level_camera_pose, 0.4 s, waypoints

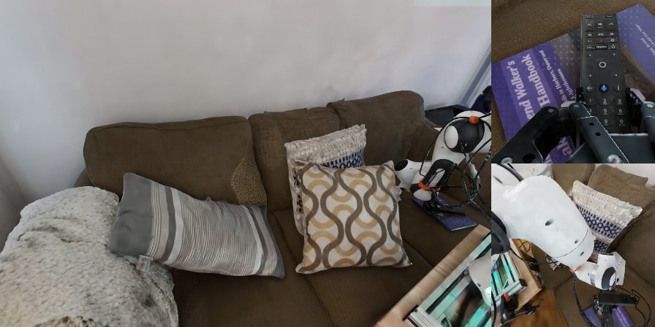R 1017 819 871, 75 65 -12, -19 4 -98, 43. Camera 871, 3 57 82, 100 -5 0
R754705468575565488481504402043

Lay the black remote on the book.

R755708468576564488481504402003
